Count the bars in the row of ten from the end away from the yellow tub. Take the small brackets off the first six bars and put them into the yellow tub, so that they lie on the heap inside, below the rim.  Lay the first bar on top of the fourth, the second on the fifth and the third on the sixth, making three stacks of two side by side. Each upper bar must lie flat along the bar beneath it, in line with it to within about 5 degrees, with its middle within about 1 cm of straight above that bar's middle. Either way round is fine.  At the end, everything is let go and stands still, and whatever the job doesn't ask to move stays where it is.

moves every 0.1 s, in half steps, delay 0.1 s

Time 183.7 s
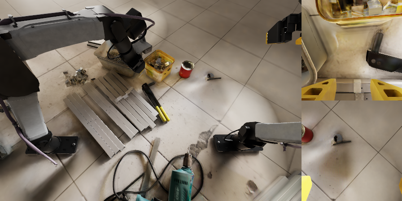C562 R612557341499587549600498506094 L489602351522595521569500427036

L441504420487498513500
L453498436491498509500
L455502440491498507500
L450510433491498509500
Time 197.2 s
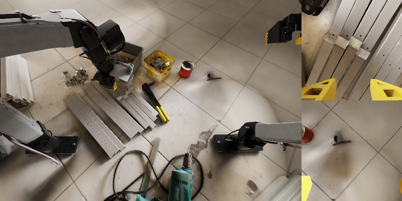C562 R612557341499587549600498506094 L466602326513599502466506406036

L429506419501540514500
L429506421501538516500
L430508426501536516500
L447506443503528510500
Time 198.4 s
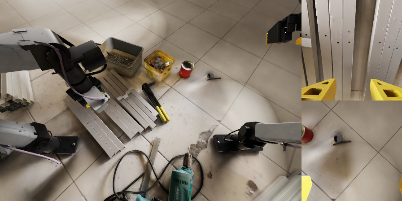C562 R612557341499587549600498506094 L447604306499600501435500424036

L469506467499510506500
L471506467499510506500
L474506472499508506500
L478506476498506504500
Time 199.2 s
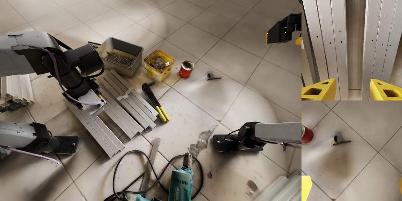C562 R612557341499587549600498506094 L444605303497600501431499427036

L489502485
L495502490
L497502494
hold
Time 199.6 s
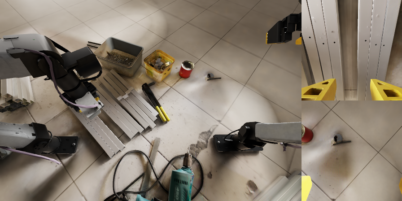C562 R612557341499587549600498506094 L443605302497600501431498428036

hold
hold
hold
L483518482500500502540
L465536467498500504540
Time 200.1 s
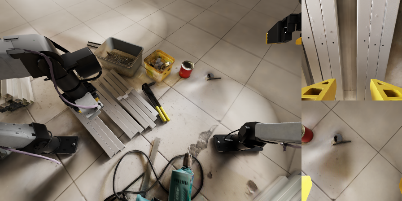C562 R612557341499587549600498506094 L442605301496600500431498428046

L459542462498500504537
L468542471500498502519
L476544476500496500509
L482546480
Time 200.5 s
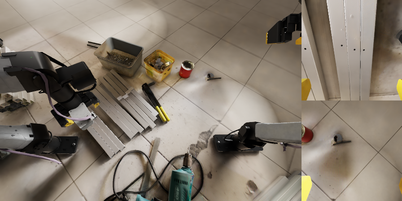C562 R612557341499587549600498506094 L435613293493600498429494429093

L485546485
L495542493
L498540498
L504536502
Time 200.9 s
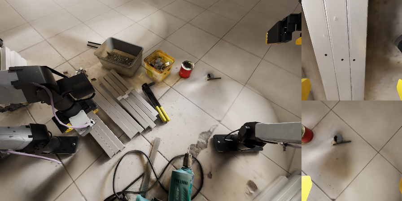C562 R612557341499587549600498506094 L432620291493600499430494429093

L504536502
L506534503
L504532502500496502500
L502522500
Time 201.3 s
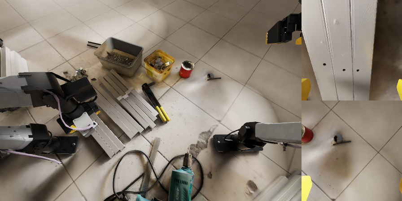C562 R612557341499587549600498506094 L433625292495600500430496429093

L502520502
L502520504
L502518504
L502518502
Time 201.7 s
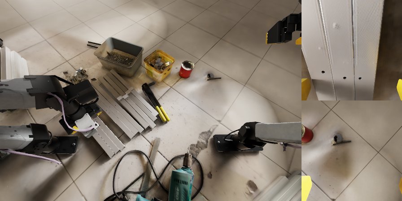C562 R612557341499587549600498506094 L433628292495600500430497429093

L502520504
L504518504500496500500
L505514507502496498500
L505510507
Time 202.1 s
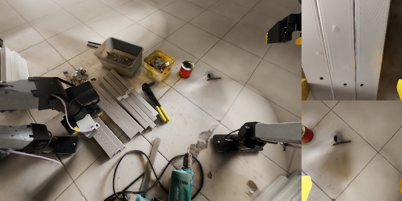C562 R612557341499587549600498506094 L434630292496600500430497429093

L504508504
L502506502
L502506502
L502504504
L502504504
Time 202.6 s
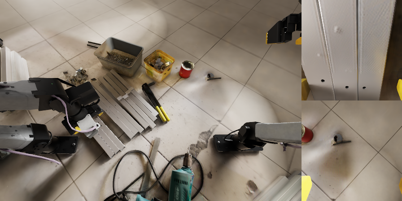C562 R612557341499587549600498506094 L434630292497600501430498429093

L502504502
hold
hold
hold
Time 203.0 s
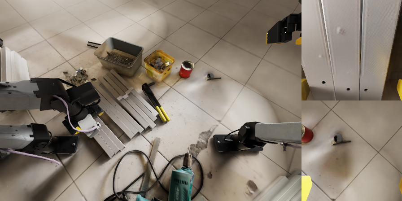C562 R612557341499587549600498506094 L434631292496600501431498428093

hold
hold
L500500502500500500460
L500500502500500500460
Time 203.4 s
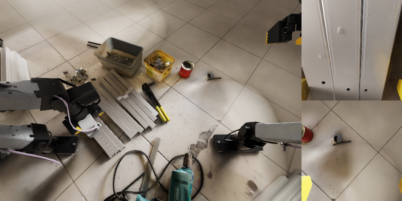C562 R612557341499587549600498506094 L434631293496600501431498428073

L500500500500500500460
L500498500500500500460
L500498500500500500460
L500500500500500500460
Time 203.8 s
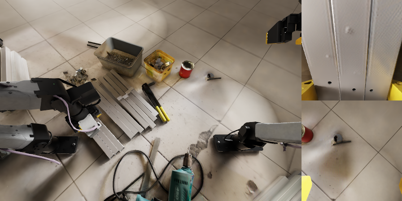C562 R612557341499587549600498506094 L434631293496600501431498428068

L500490500502500498490
L500480500505500494490
L504464504511500485490
L507450507516500477490
L530432527512498483490
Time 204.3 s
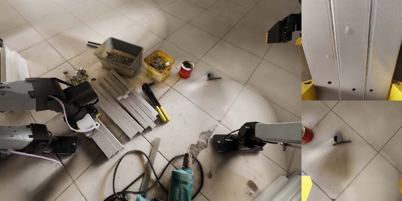C562 R612557341499587549600498506094 L434628293500600504431502428068

L548422546503498494490
L569436564500500498490
L576454571502500496490
L561476558
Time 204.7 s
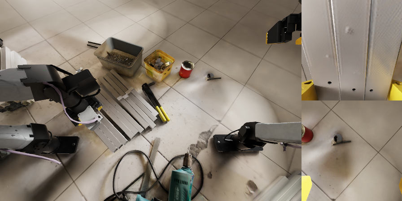C562 R612557341499587549600498506094 L442620299499600504432502427068

L554482553500502498490
L550480551500502498490
L546480548
L540482542502502498490
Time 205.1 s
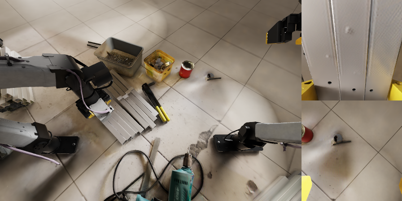C562 R612557341499587549600498506094 L448620305497600502432499427068

L535486535500502500490
L525490530498502500490
L520494526498502500490
L514496521
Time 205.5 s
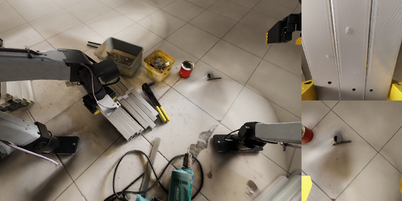C562 R612557341499587549600498506094 L452621309494600499432496427068

L516498520
L517494518503502494490
L515496517505502494490
L517498518505502492490
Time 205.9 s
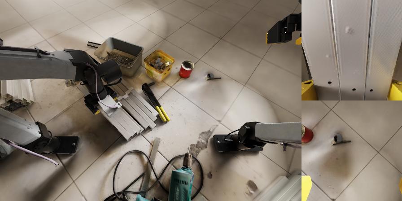C562 R612557341499587549600498506094 L452623309492600498432493427068

L517498518505502492490
L513500515505502494490
L511498513503502494490
L507496511
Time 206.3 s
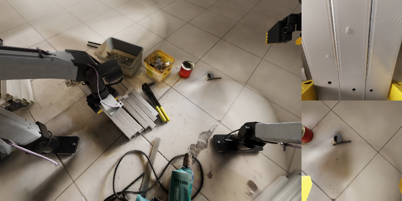C562 R612557341499587549600498506094 L454623311494600500432496427068

L503496508
L503494508
L503494508
L505494507
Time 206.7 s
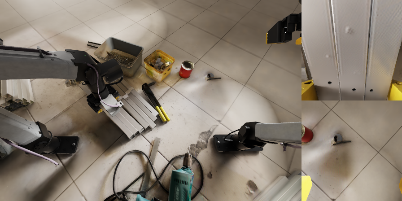C562 R612557341499587549600498506094 L454623311495600500431496427068

L506494505
L508494503
L506496503
L506496503
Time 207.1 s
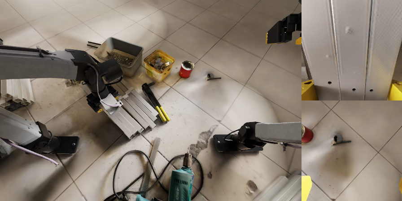C562 R612557341499587549600498506094 L453623312495600500431496428068

L506494503
L506496503
L506496503
L502498500
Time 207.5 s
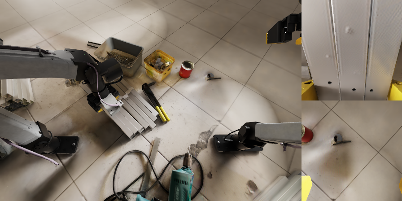C562 R612557341499587549600498506094 L454623312496600500431497428068

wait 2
L500502500
L500506500
L500510498
L498514498
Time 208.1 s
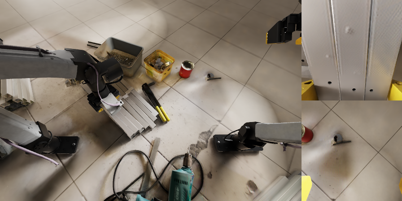C562 R612557341499587549600498506094 L455623312497600501431499428068

L495516493
L491518491
L489518489497500506490
L487518489495500508490
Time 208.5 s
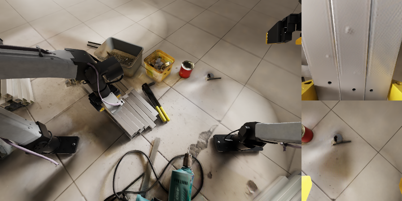C562 R612557341499587549600498506094 L456623313499600502431501428068

L485518487495500508490
L487518487495500508490
L487516489495500506490
L487516489497500506490
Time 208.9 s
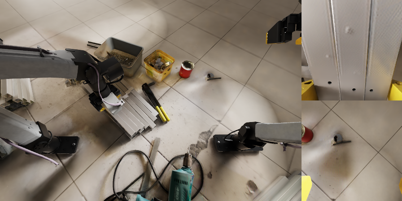C562 R612557341499587549600498506094 L456624313498600502431500428068

L489512491
L494508495
L498502500
hold
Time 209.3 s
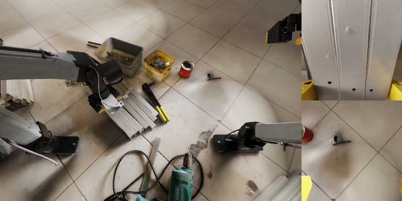C562 R612557341499587549600498506094 L454625312496600500431498428068

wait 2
L498502500500498502527
L498500500500500500527
L498500500500500500522
hold
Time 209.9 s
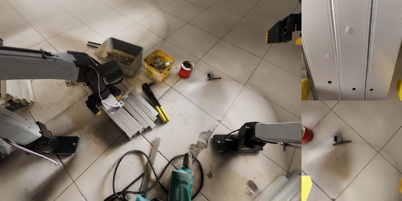C562 R612557341499587549600498506094 L454625312496600501431498427093

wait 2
L498488500502500498500
L500476500505500494500
L500456502509500489500
L504438502514500483500
L502400502513500485500
L500372500509500489500
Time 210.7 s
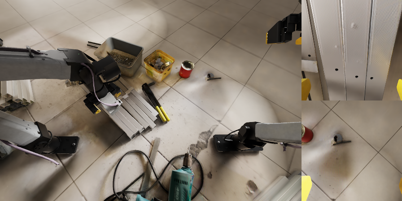C562 R612557341499587549600498506094 L454620312500600504431503427093

L513344511511500485500
L524330520516500479500
L521380516514502483500
L517434512511502487500
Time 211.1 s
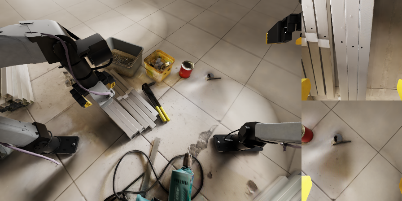C562 R612557341499587549600498506094 L454599312503600506432506427093

L508472505507502493500
L504478502505502494500
L504478502505500494500
L502478502504500496500
L504478504505502494500
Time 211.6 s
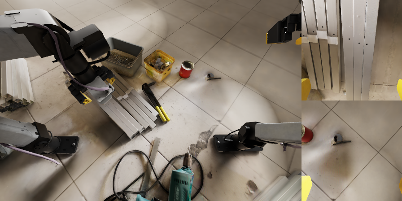C562 R612557341499587549600498506094 L455596312505600508432509428093

L504482504505500494500
L502488502
L502496500
hold
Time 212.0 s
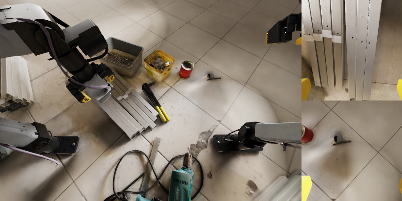C562 R612557341499587549600498506094 L455593313507599510432512428093

hold
hold
hold
hold
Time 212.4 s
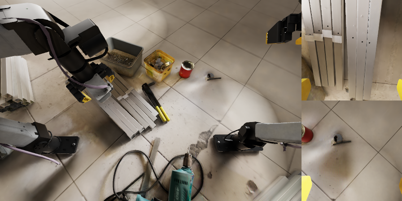C562 R612557341499587549600498506094 L455593313507599510432512428093

hold
hold
hold
hold
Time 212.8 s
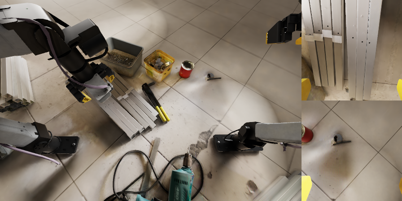C562 R612557341499587549600498506094 L455593313507599510432512428093

hold
hold
hold
hold
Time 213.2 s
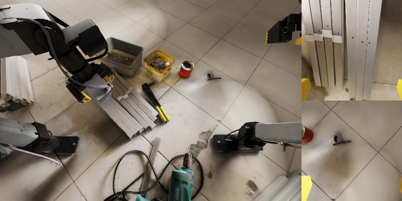C562 R612557341499587549600498506094 L455593313507599510432512428093

done
